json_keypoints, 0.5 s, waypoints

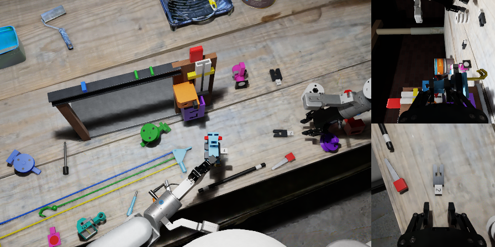R 389 -454 69, 14 47 -87, 95 -32 -2, 32. L 347 -114 178, 45 -90 1, 2 -1 -100, 16. Camera 119 34 1067, 37 -12 -92, -31 -95 0
{"right": {"points": [371.9, -511.0, 173.6, 364.1, -445.9, 69.9, 413.1, -462.5, 68.7]}, "left": {"points": [293.3, -6.3, 176.1, 347.1, -113.8, 159.6, 346.5, -113.6, 195.5]}}

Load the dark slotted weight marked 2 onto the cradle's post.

{"right": {"points": [375.6, -499.4, 148.8, 367.9, -434.6, 44.8, 416.4, -451.1, 43.6]}, "left": {"points": [293.4, -6.3, 176.1, 347.1, -113.8, 167.7, 346.7, -113.6, 187.7]}}
